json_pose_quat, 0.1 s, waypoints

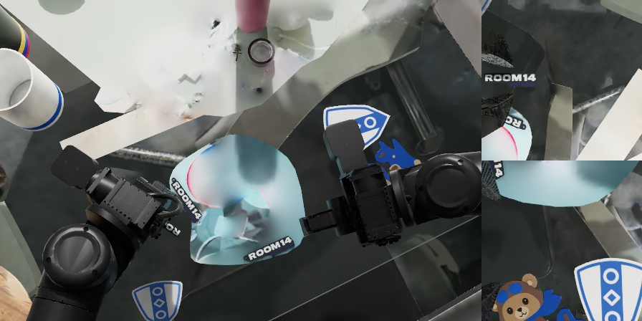R 175 -126 28, 1 -1 -100, -17 -99 0, 95. L 314 161 34, 0 1 -100, 51 -86 0, 36. Camera 201 54 981, 14 -7 -99, -44 -90 0
{"right": {"position": [0.175, -0.126, 0.028], "rotation": [0.002, 0.996, -0.087, 0.007], "gripper": 0.095}, "left": {"position": [0.314, 0.161, 0.034], "rotation": [0.003, -0.964, -0.265, -0.002], "gripper": 0.036}}

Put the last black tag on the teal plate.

{"right": {"position": [0.170, -0.149, 0.023], "rotation": [0.000, 0.973, -0.232, 0.000]}, "left": {"position": [0.313, 0.161, 0.033], "rotation": [0.004, -0.964, -0.266, -0.002]}}
